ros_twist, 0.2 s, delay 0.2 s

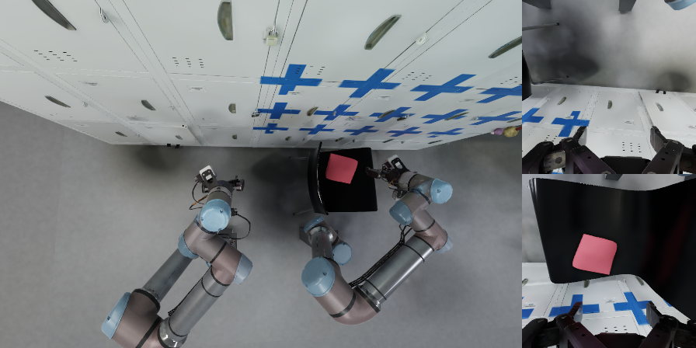R 409 -412 352, 37 18 -91, -5 98 17, 88. L 363 260 434, 40 -2 -91, -3 100 -4, 88. Camera 301 202 1327, 9 -9 -99, -1 -100 9

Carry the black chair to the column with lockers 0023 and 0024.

right_twist: {linear: {x: 0.020, y: -0.027, z: -0.039}, angular: {x: 0.09, y: 0.08, z: 0.04}}
right_gripper: {position: 0.088}
left_twist: {linear: {x: -0.006, y: -0.054, z: 0.000}, angular: {x: -0.04, y: 0.06, z: 0.03}}
left_gripper: {position: 0.088}
